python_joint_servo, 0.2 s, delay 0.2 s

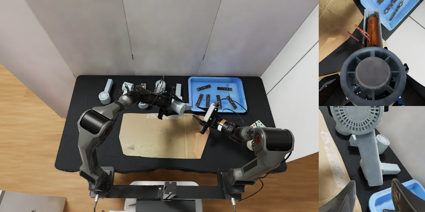R joints -1 96 -20 -55 -58 -18, 312 -154 136, 63 69 -36, 75 -42 51, 40. L joints -30 111 -72 -75 49 -20, 318 -56 182, 1 -85 -52, 67 -38 64, 59. Camera -110 30 1013, 46 1 -89, 2 -100 0
right.servo_j([-0.011, 1.681, -0.349, -0.956, -1.007, -0.321])
right.gripper.move(0.040)
left.servo_j([-0.519, 1.939, -1.251, -1.318, 0.849, -0.352])
left.gripper.move(0.059)

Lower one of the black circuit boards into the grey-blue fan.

right.servo_j([0.047, 1.664, -0.359, -0.690, -0.794, -0.162])
right.gripper.move(0.039)
left.servo_j([-0.535, 1.784, -1.267, -1.037, 0.657, -0.389])
left.gripper.move(0.018)
